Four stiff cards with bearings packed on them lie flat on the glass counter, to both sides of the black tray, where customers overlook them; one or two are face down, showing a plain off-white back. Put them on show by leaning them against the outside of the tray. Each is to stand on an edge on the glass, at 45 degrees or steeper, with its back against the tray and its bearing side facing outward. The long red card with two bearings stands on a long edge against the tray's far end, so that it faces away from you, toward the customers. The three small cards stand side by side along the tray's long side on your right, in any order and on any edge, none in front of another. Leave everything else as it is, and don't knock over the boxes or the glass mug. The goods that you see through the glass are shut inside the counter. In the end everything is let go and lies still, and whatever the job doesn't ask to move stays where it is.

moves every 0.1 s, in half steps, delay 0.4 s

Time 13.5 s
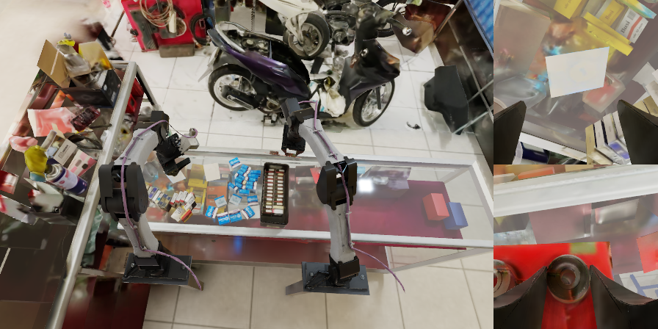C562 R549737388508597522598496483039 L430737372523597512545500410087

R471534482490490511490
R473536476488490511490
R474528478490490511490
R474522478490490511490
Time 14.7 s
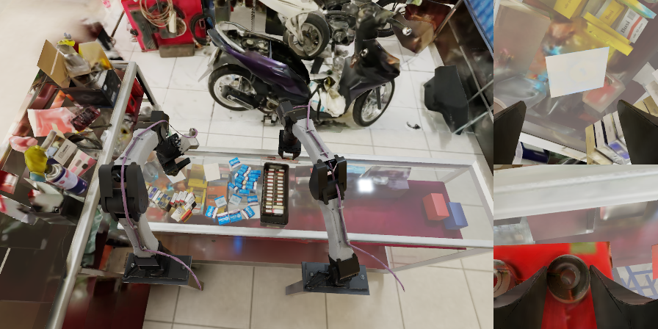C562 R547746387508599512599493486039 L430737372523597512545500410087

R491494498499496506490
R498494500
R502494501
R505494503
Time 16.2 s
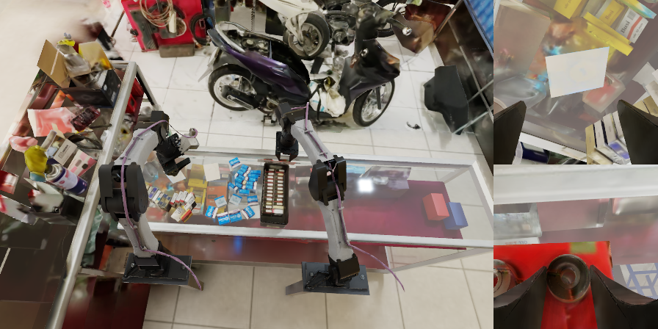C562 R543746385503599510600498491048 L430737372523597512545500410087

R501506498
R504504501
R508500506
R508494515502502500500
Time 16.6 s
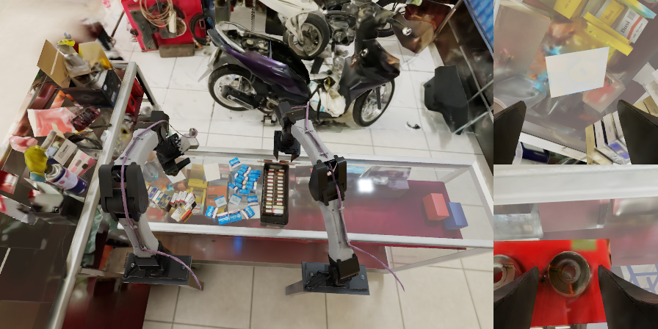C562 R543745385502599512600499491056 L430737372523597512545500410087

R508492525
R514492532511502503500
R516498541520502505500
R530496530526506504500
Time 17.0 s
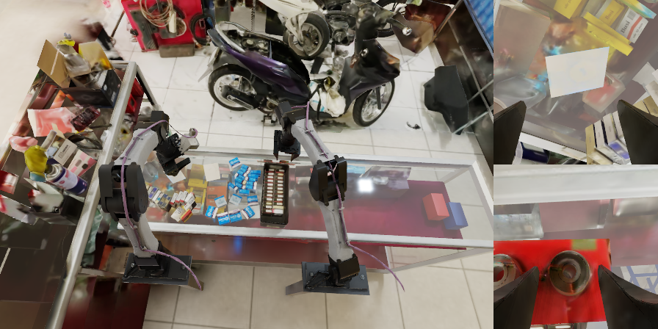C562 R543744386502599512600499491056 L430737372523597512545500410087

R538472522532508505500
R555456505537516501500
R570458493536522497500
R586476473527530493500
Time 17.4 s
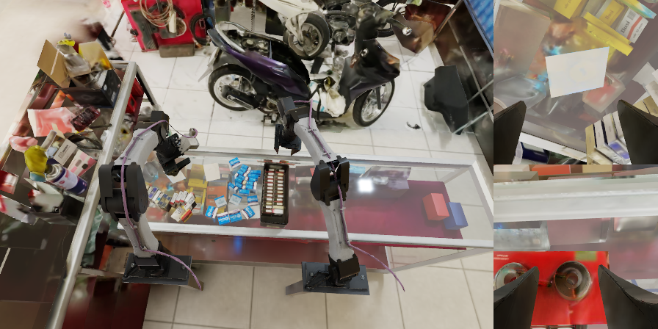C562 R543741391499598521599503490056 L430737372523597512545500410087

R593492461518534491500
R580504464510532491500
R577506463510532489495
R577508461510534489495
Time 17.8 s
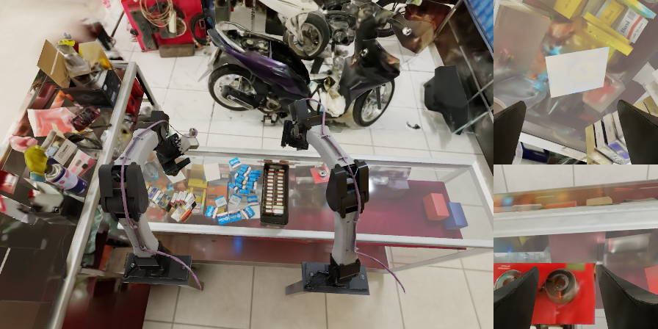C562 R550734394497589546598510486056 L430737372523597512545500410087

R581508453507536488500
R584510455507538488500
R581516453507536486500
R577520454505534486500
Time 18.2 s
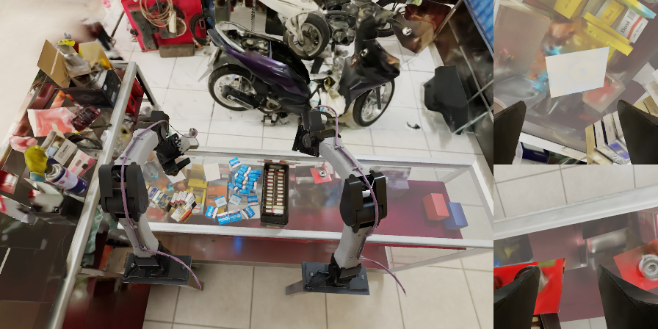C562 R561732388507584554596509473053 L430737372523597512545500410087

R561520464503528487500
R553522473502524489500
R544524477502522489500
R542526477500520492500
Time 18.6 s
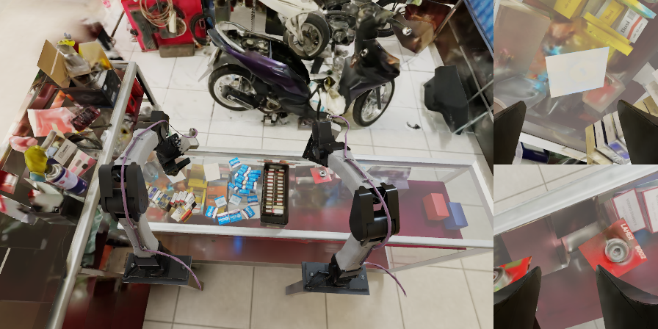C562 R572732380519580556591507459052 L430737372523597512545500410087

R536522481500518492500
R533518484498516492500
R526514489499512494500
R523516492499510496500
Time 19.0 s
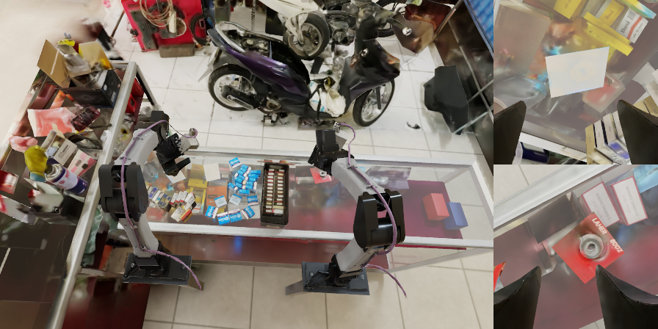C562 R579735375528578556587504451052 L430737372523597512545500410087

R521520493499510496500
R520524491499510496500
R520528491499510494500
R518522491499510496500
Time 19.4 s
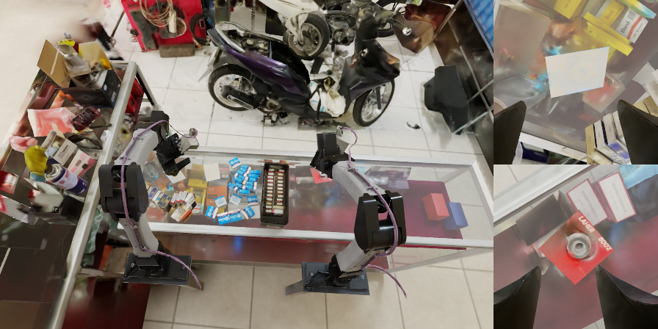C562 R581736373532577555585502448052 L430737372523597512545500410087

R517518494497508497500
R515514494497508497500
R516512496497508497500
R514512497497506497500
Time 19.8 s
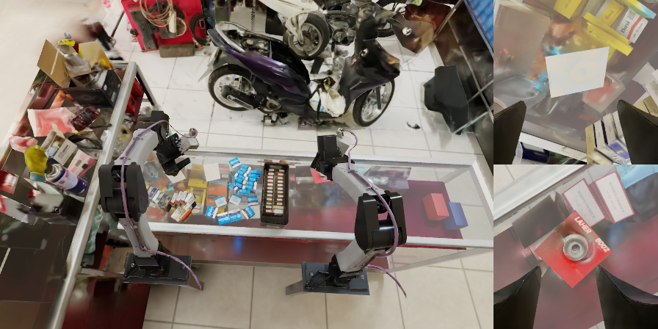C562 R582738372533577555584502447052 L430737372523597512545500410087

R514512497497506497500
R511512495497506497500
R507512496
R503512497
R501512498
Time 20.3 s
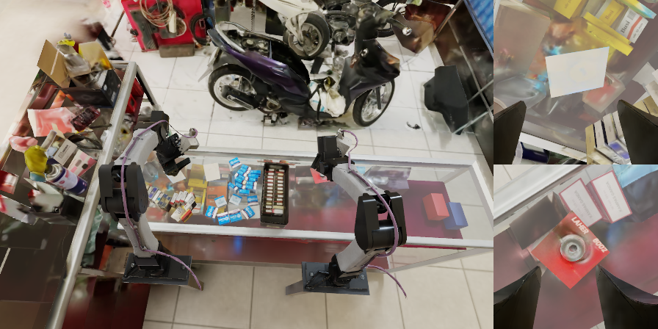C562 R583738372534576555584501445052 L430737372523597512545500410087

R501512498
R500510498
R500504498
hold
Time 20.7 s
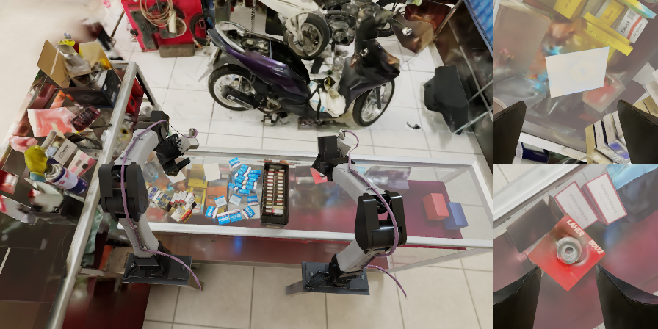C562 R584738372536576554583501444052 L430737372523597512545500410087

hold
hold
R504520507
R508534515
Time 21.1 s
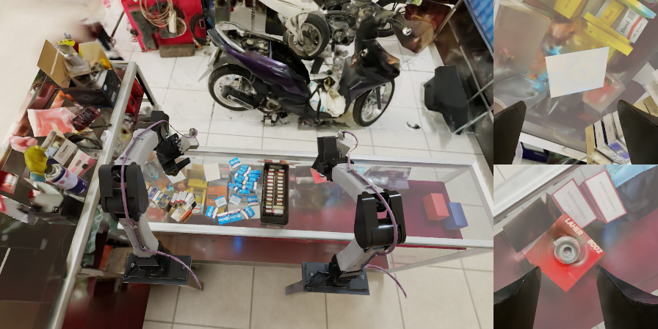C562 R584740372537576553582500443052 L430737372523597512545500410087

R509540512
R506538507
R501528506
R499526504
R499522502
R499520502
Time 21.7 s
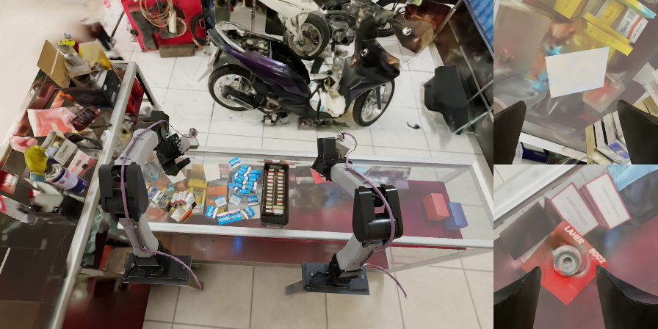C562 R586745374538576553582500442052 L430737372523597512545500410087

R499518502
R498514500
R496512499
R496510501
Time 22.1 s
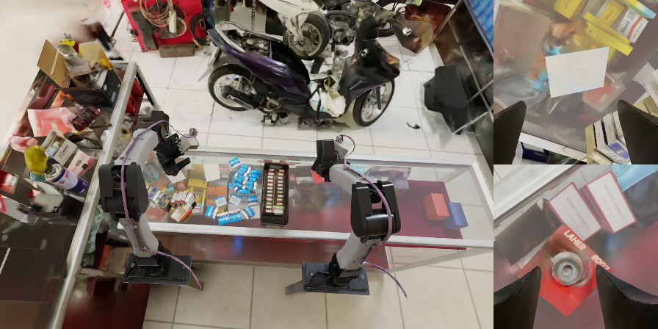C562 R586749374538576553581500442052 L430737372523597512545500410087

R496510501
R496510501
R496506501
R496504501
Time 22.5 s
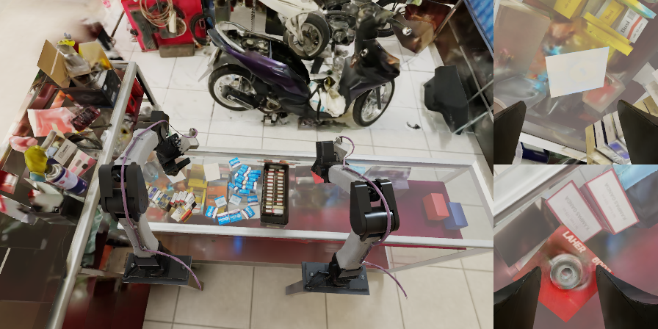C562 R586751374538576553581500442052 L430737372523597512545500410087

R496502501
R496502501
R496502501
R496502501
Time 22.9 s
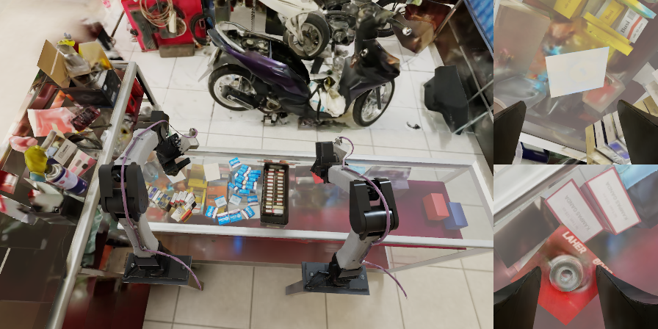C562 R586752374538576552581500442052 L430737372523597512545500410087

hold
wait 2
R498502500500502502460
R498500500500502502460
R498502499500502502467
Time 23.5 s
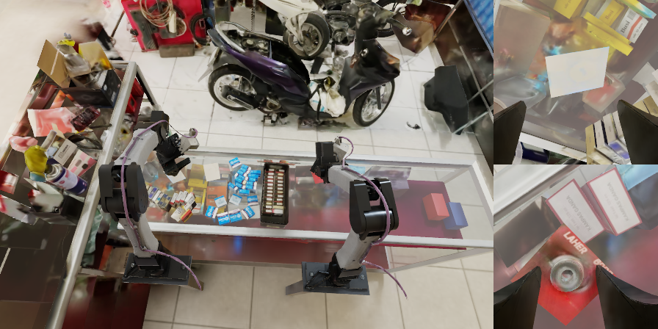C562 R586752375537576553582499443052 L430737372523597512545500410087

R498502499500502502471
R498500499500502502471
R500502498500500502471
R500488498
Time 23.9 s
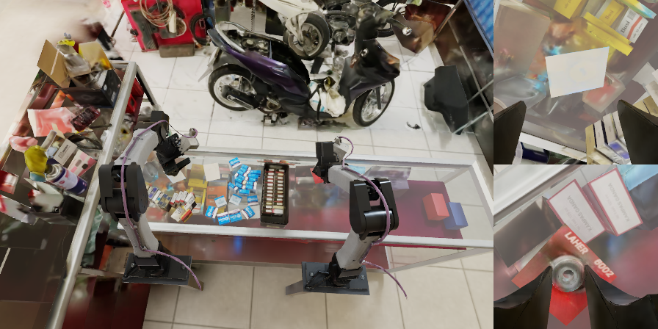C562 R586752375537576553582499443030 L430737372523597512545500410087

R500476498
R498452499
R499428502
R499430515508500500490
R499432529515502501490
R501440531516502498490
R500446527514502499490
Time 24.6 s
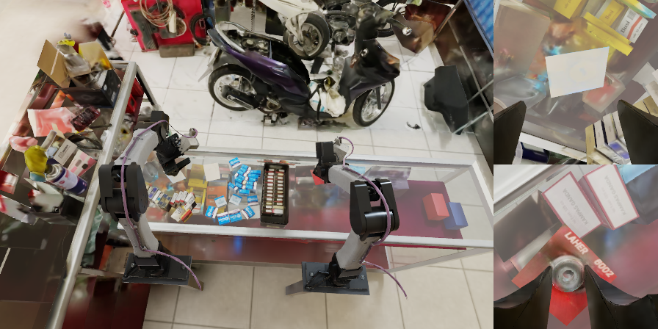C562 R586752373537578551582498443030 L430737372523597512545500410087

R500448527514500499490
R502448526516500498490
R501456522514500499490
R501472514508500498490
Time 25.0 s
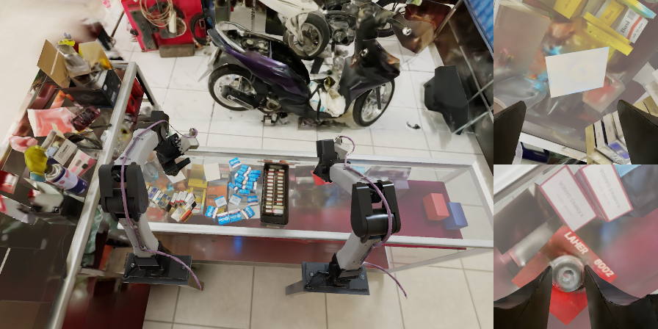C562 R586750371536580548582497443030 L430737372523597512545500410087

R502488508
R504498501
hold
hold
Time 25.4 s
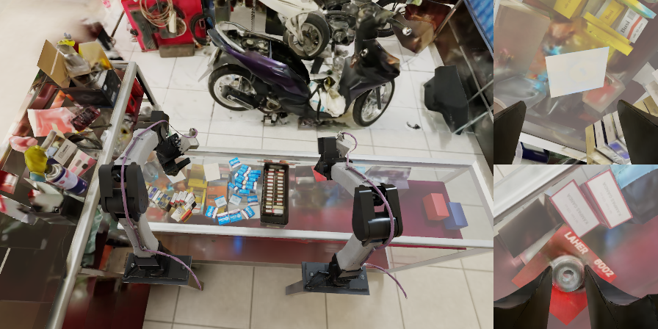C562 R585744374536577552582500443030 L430737372523597512545500410087

hold
hold
hold
R493500496501502514490
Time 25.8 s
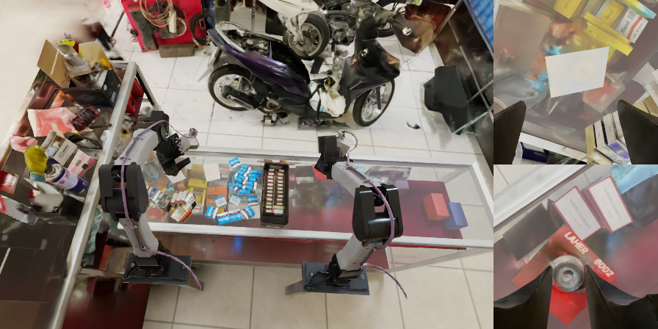C562 R586743375536577553582501443030 L430737372523597512545500410087

R484498494505504530490
R475494490507506546490
R465496484505506554490
R455504474500506560490
R449512469496504561490
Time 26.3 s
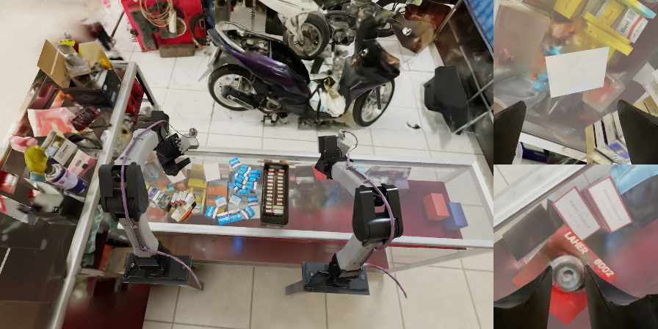C562 R586743375535577553582502443030 L430737372523597512545500410087

R444510466497504563490
R444506466497504563490
R442500463495506565490
R442498463493504565490
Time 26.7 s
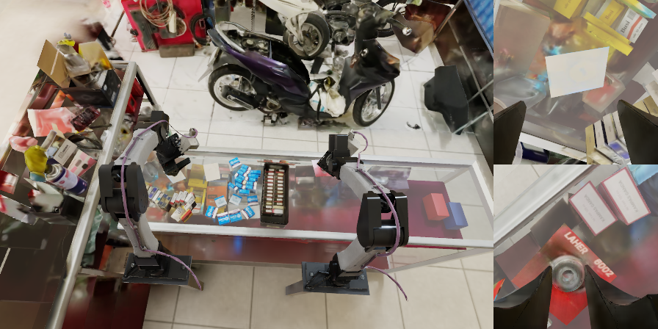C562 R583739375520580557576523440030 L430737372523597512545500410087

R439498459491504566490
R439498459489504566490
R434500456487504567490
R434500456487504567490
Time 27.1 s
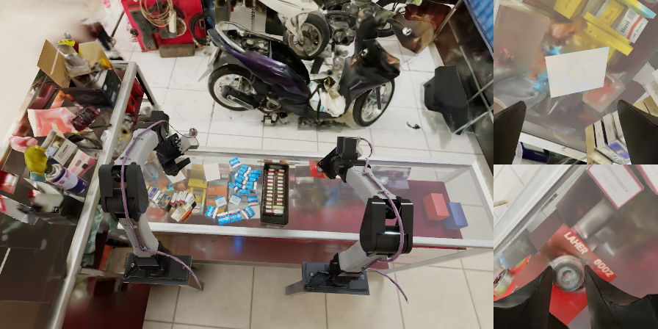C562 R578737372501582558565544438030 L430737372523597512545500410087

R425510454487502565490
R417518456487500565490
R421534462487500555490
R430544466486498545490
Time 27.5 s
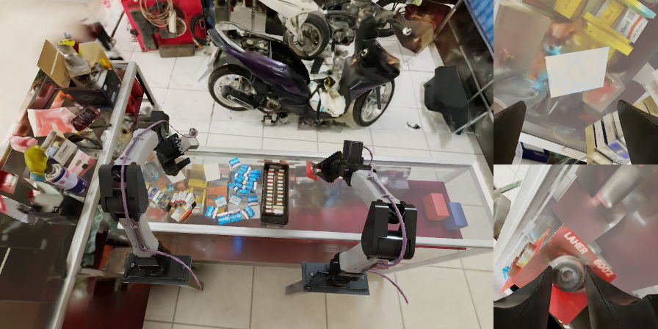C562 R572736368480580556548558434030 L430737372523597512545500410087

R439552468484498535490
R450550465479496526490
R459548467482496519490
R465544474487494514490
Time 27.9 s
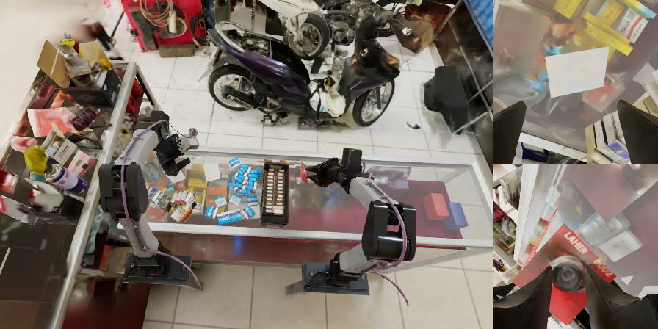C562 R565737366464574557532567433030 L430737372523597512545500410087

R467546473486494512490
R470544477484494512490
R473538482486494512490
R474534486488494509490
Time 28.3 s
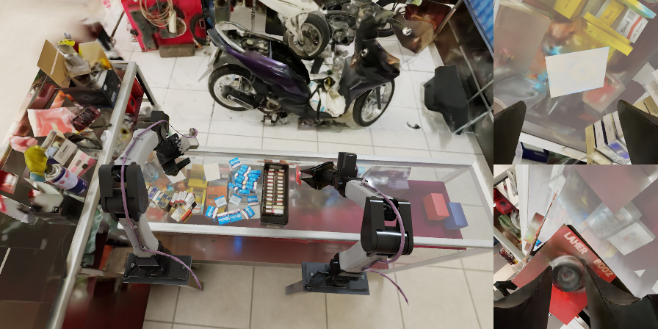C562 R560741365457570557524570432030 L430737372523597512545500410087

R473528490490494509490
R474524496492494508490
R477520497494496508490
R480516501494496508490
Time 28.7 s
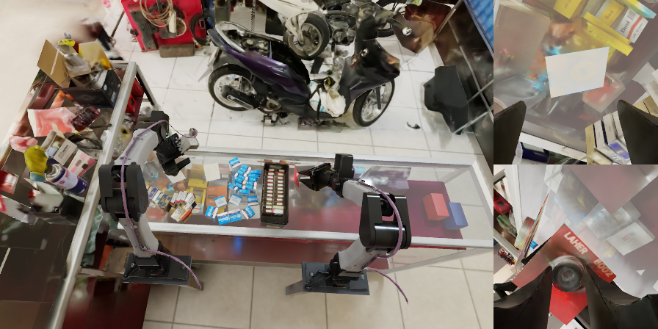C562 R558744365457571556524568431030 L430737372523597512545500410087

R481512498496496507490
R483512496496496507490
R482512494496494507490
R482514492494494508490
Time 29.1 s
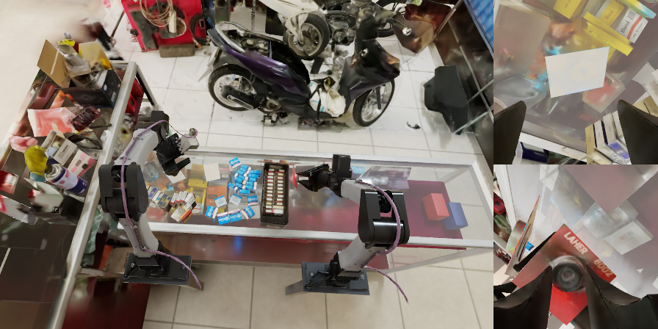C562 R557747365456572554523567430030 L430737372523597512545500410087

R482514492494494508490
R484508494496496507490
R489500497499496504490
R493500498
